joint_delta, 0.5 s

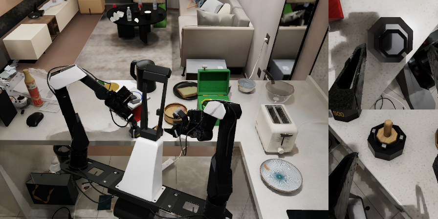R joints 44 98 -25 -59 17 -27, 269 -22 109, 33 84 -42, 93 -37 1, 68. L joints -46 71 -34 5 20 -3, 241 181 110, 44 -27 -86, -52 -85 1, 54. Camera -623 -373 1003, 71 31 -63, 39 -92 -1

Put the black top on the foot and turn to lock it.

R500500500500500500501 L546565561374468528501
